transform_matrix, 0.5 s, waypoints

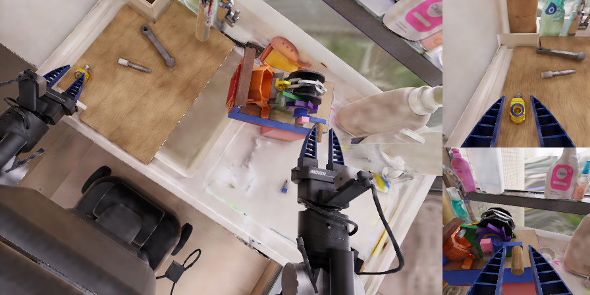R 470 -267 268, 89 40 -21, 41 -91 -3, 34. L 289 299 65, 93 12 -34, 13 -99 -1, 37. Camera 249 -71 743, 15 -8 -98, 56 -81 15
right matrix: 0.204 0.405 0.891 0.470 0.054 -0.914 0.403 -0.267 0.977 -0.034 -0.208 0.268; gripper: 0.034
left matrix: 0.341 0.128 0.931 0.289 0.038 -0.992 0.122 0.299 0.939 -0.006 -0.343 0.065; gripper: 0.037

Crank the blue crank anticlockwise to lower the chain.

right matrix: 0.204 0.404 0.892 0.470 0.053 -0.914 0.402 -0.267 0.978 -0.034 -0.208 0.268
left matrix: 0.348 0.133 0.928 0.283 0.043 -0.991 0.125 0.304 0.936 -0.004 -0.351 0.064
